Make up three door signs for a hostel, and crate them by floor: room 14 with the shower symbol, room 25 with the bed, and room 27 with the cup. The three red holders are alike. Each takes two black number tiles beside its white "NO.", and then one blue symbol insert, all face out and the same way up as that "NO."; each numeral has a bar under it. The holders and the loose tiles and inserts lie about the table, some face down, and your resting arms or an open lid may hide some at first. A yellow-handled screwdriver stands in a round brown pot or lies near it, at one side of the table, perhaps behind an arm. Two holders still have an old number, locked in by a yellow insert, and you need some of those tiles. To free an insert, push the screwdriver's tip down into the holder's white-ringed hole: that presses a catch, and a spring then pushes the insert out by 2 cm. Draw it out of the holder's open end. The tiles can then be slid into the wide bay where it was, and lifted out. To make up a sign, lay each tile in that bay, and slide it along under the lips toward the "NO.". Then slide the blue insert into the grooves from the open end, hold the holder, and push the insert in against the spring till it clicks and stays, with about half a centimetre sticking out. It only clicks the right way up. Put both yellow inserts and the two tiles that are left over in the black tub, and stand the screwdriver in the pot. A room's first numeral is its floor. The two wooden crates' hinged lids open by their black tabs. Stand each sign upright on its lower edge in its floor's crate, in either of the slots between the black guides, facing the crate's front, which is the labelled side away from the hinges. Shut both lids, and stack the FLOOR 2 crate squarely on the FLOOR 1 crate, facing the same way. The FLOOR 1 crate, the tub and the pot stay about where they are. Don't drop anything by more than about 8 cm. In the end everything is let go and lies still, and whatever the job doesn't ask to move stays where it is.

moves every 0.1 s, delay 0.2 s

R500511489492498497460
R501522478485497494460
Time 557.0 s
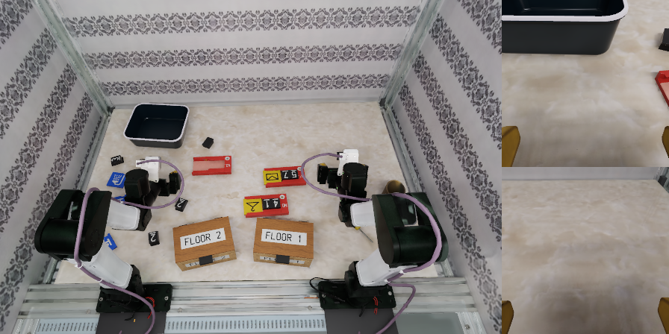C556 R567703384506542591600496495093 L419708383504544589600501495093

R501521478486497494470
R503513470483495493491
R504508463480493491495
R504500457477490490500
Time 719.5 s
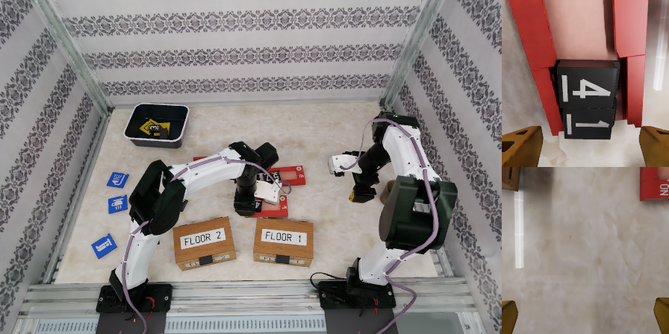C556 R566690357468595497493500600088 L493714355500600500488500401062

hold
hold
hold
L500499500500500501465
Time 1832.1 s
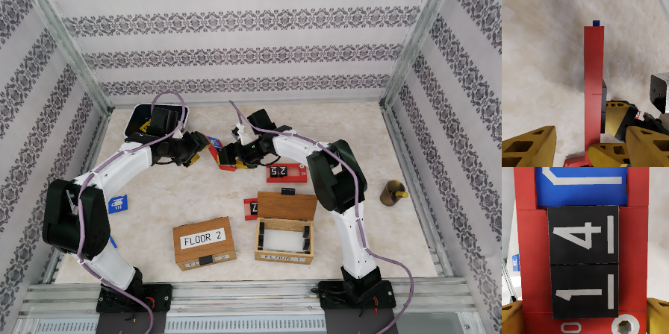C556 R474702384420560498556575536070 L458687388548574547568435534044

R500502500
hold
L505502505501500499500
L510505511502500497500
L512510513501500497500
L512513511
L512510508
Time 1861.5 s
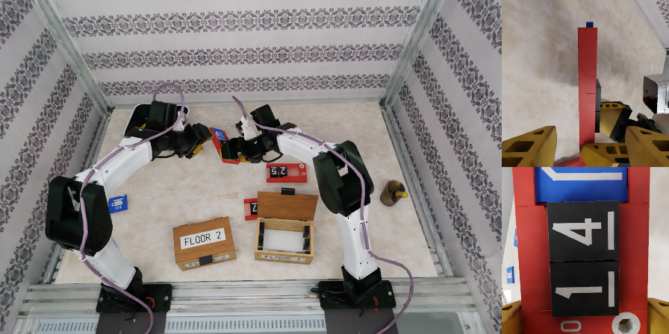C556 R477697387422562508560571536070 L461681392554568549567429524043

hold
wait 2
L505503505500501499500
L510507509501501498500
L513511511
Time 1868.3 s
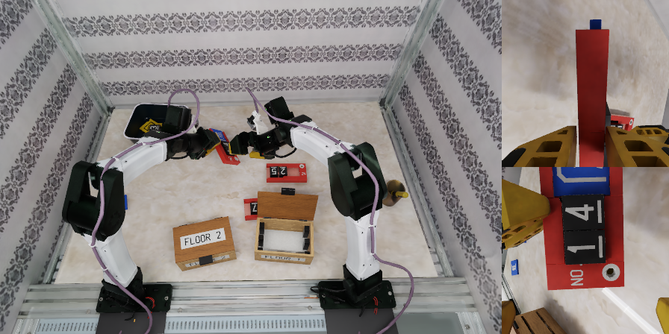C556 R486690387423563508561570536091 L468691397554569548567430524016

R501503500 L500497500
R501503500 L500496500
R501502500 L500497500
R501502500 L500496500
R501502500 L500496500
R501502500 L500497500
R501502500 L500497500
R494505503501500501500 L500497500
R486508507502500503500 L500497500
R482513506502500503500 L500497500
R480519503 L501497500
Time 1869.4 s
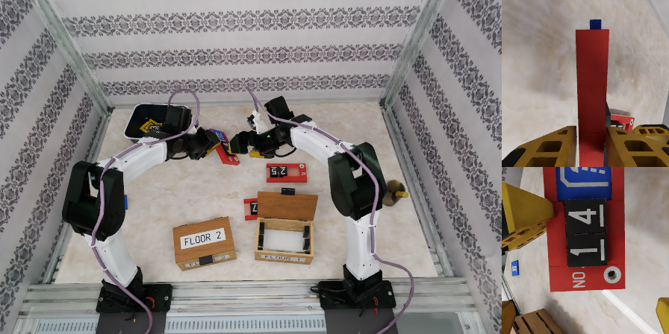C556 R486690387422562509561570537091 L468691397554569548567430524016

R481526500
R485532500496499498500
R490533500495500497500
R492532500494500497500
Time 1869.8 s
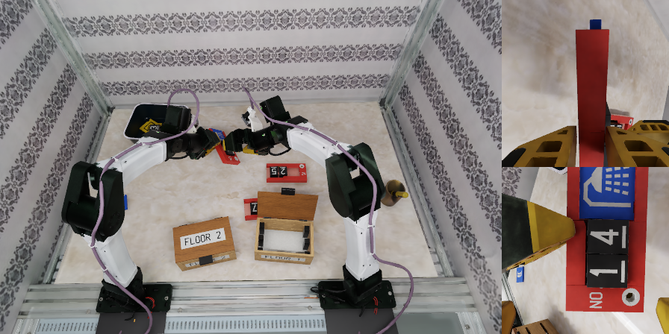C556 R481688389420558511557571541091 L468691397554568549567430524016

R491528499495500498500
R490527499496499498500
R489527498496499498500
R490527499496499497500
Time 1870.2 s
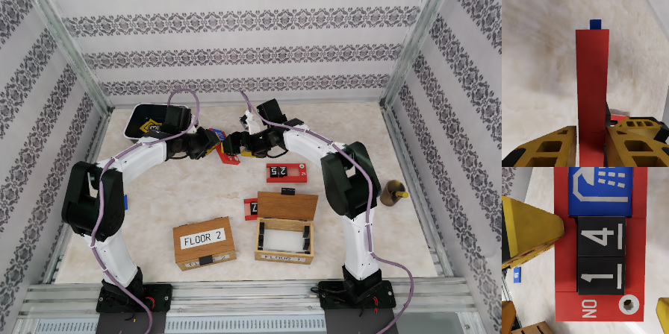C556 R479691388420559510558571540091 L468691397554568549567430524016

R492525499496500497500
R494522500496500498500
R495520500497500498500
R496520500497500498500
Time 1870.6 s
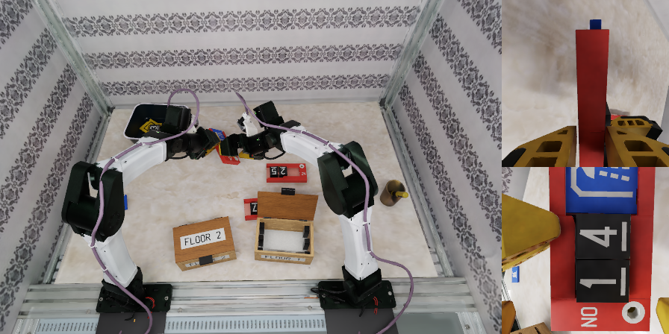C556 R478693388420560509558571540091 L468691397554568549567430524016

R496521500497500498500
R496521500496500498500
R496519499496500498500
R498512499
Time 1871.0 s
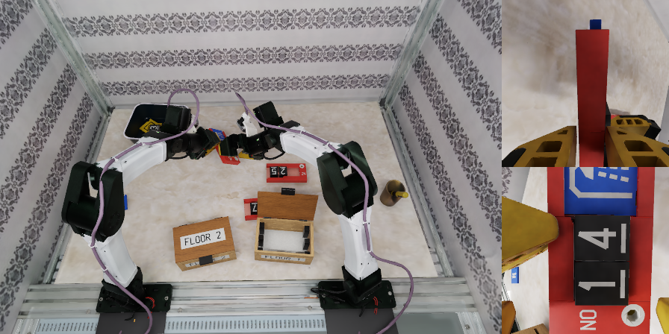C556 R478694388421560509558571539091 L468691397554568549567430524016

R499503500
R500497501
R500497501
hold
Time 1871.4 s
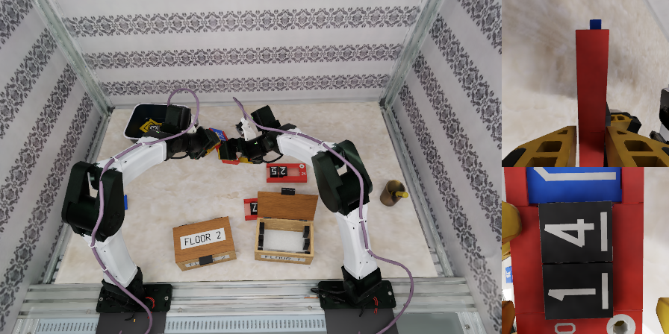C556 R477699388422562507559571537091 L468690397554568549567430523016

hold
hold
hold
R501500499500500500469
R501500499500500500469
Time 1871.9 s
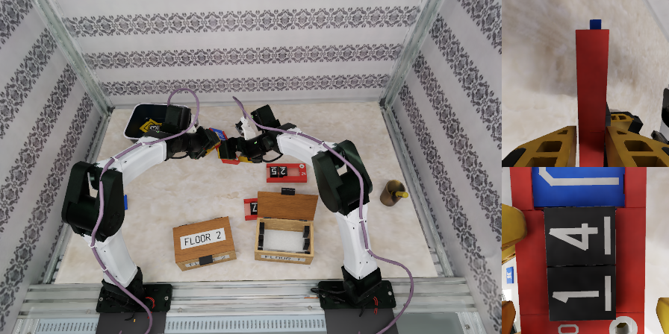C556 R477698388421561508559571537091 L468690397554568549567430523016

R501500499500500500483
R502501500500500499490
R501501500500500499490
R502501500500500499490
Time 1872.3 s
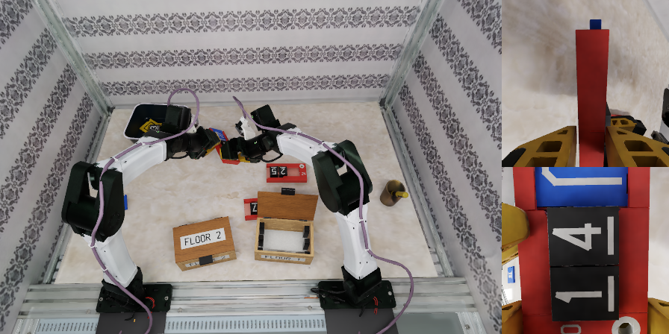C556 R476698388421561507559572538070 L468690397554568549567430524016

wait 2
L500501500500500500522
L500501500500500500522
L500501500500500500517
R498497500 L499503498
R497496500502498503490 L499504498
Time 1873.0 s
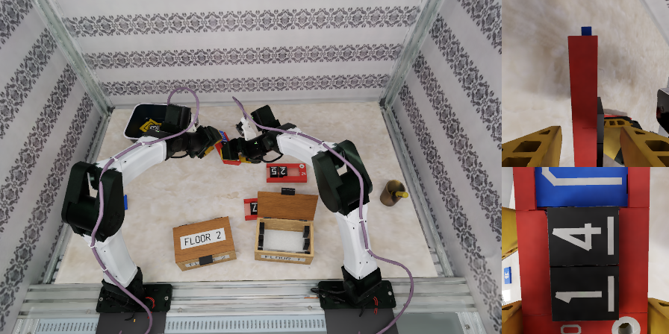C556 R477699388423563508561571536070 L468690398555568549567430523036

R497495500502498503490 L499504498
R497495500502499503490 L493502492497500501500
R497496500501499503490 L487499486496500501500
R497496500501499503490 L481492480496500502500
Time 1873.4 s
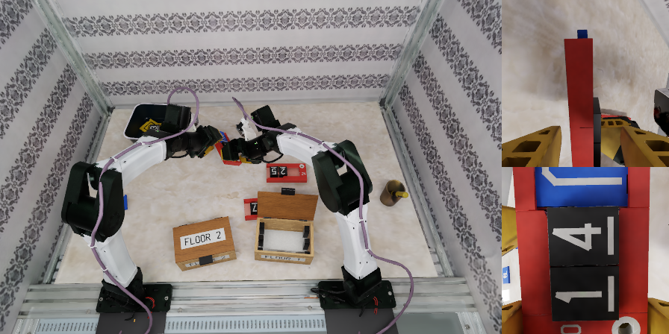C556 R478699388423563507561570536070 L468689398555568549567429523037

R498496500 L476491477495500502500
R498497500 L476497476494500503500
R499498499 L481508477493501504500
L485514481493500505507
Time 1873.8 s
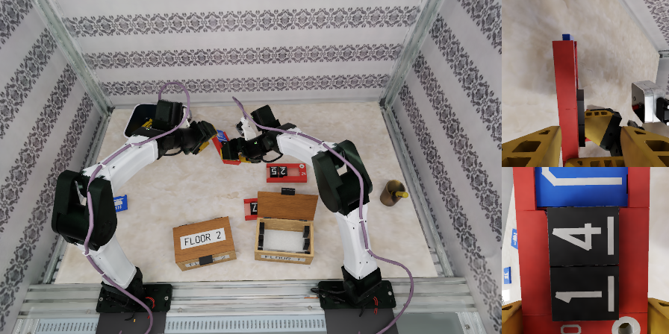C556 R477699388422562508560571537070 L464680396556565552565427521037

L488515484494499505507
L488514487495499505500
L491517491495499505500
L494521494495499505500
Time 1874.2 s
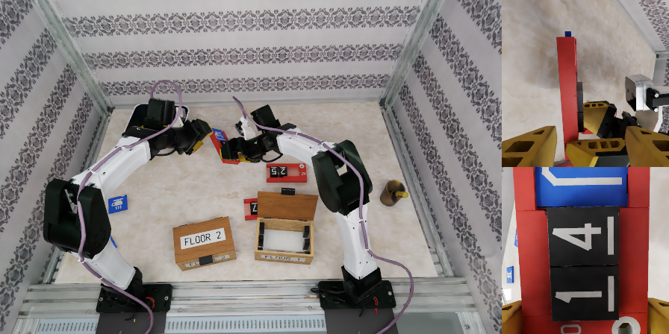C556 R477698388421561507559571538070 L462676393555564553565427521043

L496526495494500505500
L498528496494500505500
L500529497494500505500
L499530498494500505500
L498529498494499505500
L498529498494499505500
L498529498494499505500
L498529498494499505500
L498529498494499505500
L498527498495500505500
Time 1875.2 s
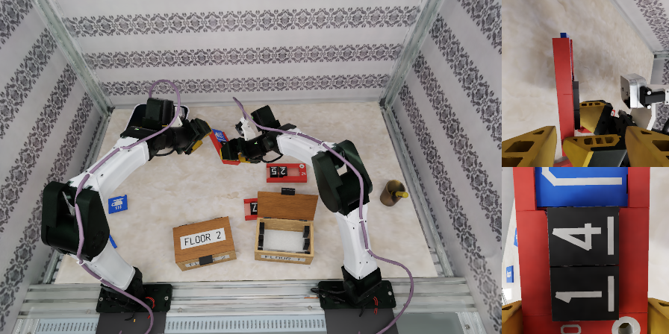C556 R477699388421561507559571538070 L462676392555564553565427521043

L498520498496500504500
L498510499
L499502500
hold
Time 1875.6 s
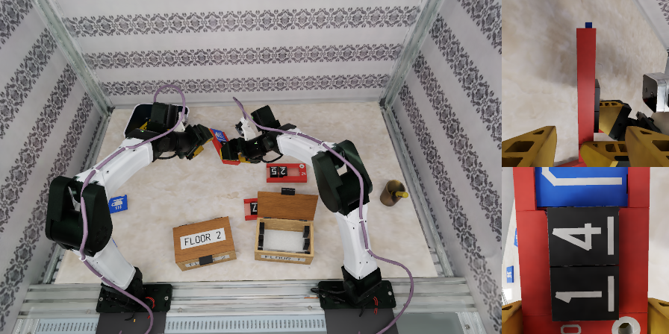C556 R477699388421561507559571538070 L461682392553568550567430525043

hold
hold
L504503504501500499500
L509507509502499498500
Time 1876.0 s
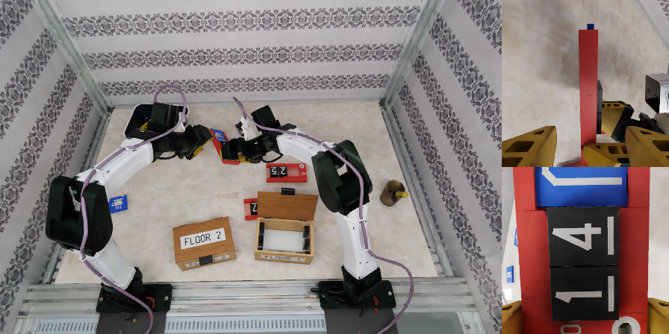C556 R477699388421561507559572538070 L461682392553569550568431524043

L512511511501500498500
L512513512
L510510511500498497500
L508505511501498497500
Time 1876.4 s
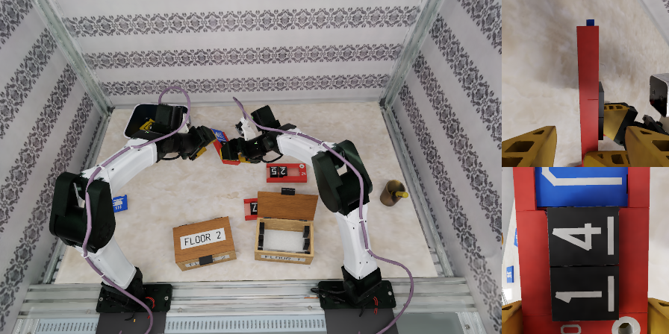C556 R477699388421561507559572538070 L464686393553569549569431523043

L506500509502498497500
L506500508501498497500
L505501508501498497500
L506503508500498498500
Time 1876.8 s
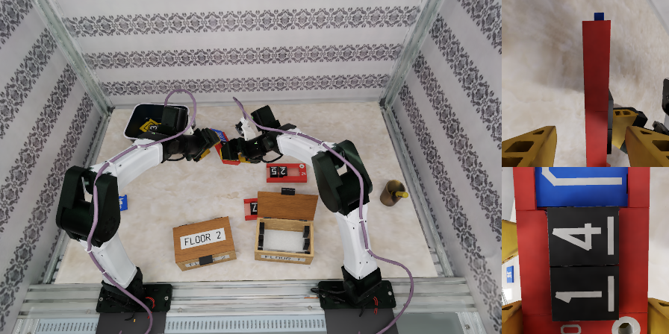C556 R477699388421561507559572538070 L466689395553569549569431522043

L506504508500498498500
L505501507500498498500
L504497508501498497500
L503493508501497497500
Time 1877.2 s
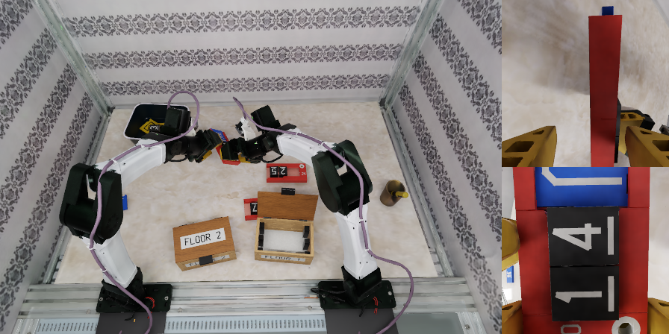C556 R477699388421561507559572538070 L467692395553570547569432523043

L503493507501497497500
L502493507501497497500
L502492507502498497500
L502493507502498497500
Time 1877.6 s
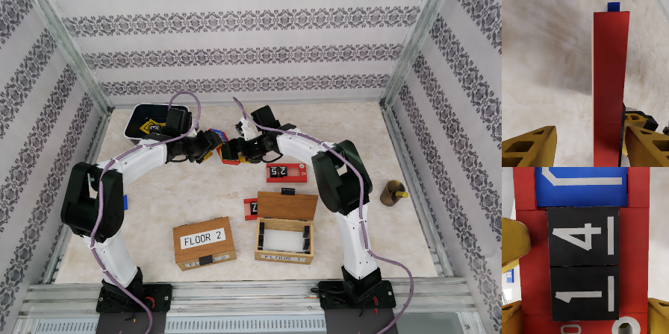C556 R477699388421561507559572538070 L467693395553570547569432524043

L502493506
L501494504
L501495503
L501496502
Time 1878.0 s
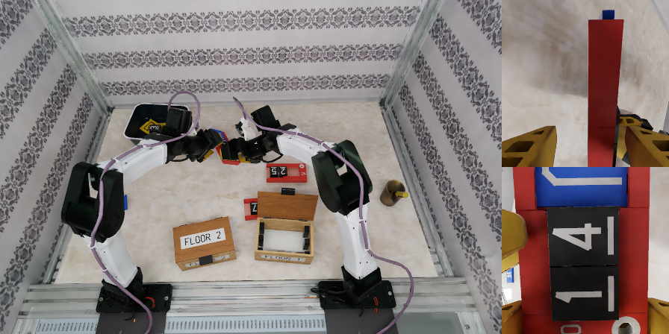C556 R477699388421561507559572538070 L468692396554569549567430525043

L500497502
L500498501
hold
hold
